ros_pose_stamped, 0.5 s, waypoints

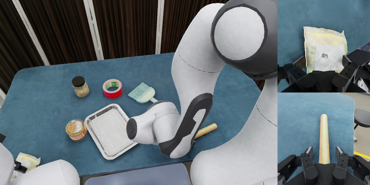R 269 -233 29, 17 -73 -66, -94 -33 12, 56. L 197 474 22, -11 -44 -89, -23 -86 45, 85. Camera -97 -7 790, 65 -4 -76, -9 -100 -3
right_pose: {position: {x: 0.2685, y: -0.2330, z: 0.0289}, orientation: {x: 0.760, y: -0.506, z: 0.300, w: 0.278}}
right_gripper: {position: 0.0560}
left_pose: {position: {x: 0.1972, y: 0.4740, z: 0.0224}, orientation: {x: 0.965, y: -0.123, z: -0.027, w: 0.229}}
left_gripper: {position: 0.0850}

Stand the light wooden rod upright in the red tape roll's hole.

right_pose: {position: {x: 0.2680, y: -0.2318, z: 0.0281}, orientation: {x: 0.761, y: -0.506, z: 0.299, w: 0.277}}
right_gripper: {position: 0.0162}
left_pose: {position: {x: 0.1966, y: 0.4743, z: 0.0222}, orientation: {x: 0.964, y: -0.125, z: -0.029, w: 0.231}}
left_gripper: {position: 0.0837}
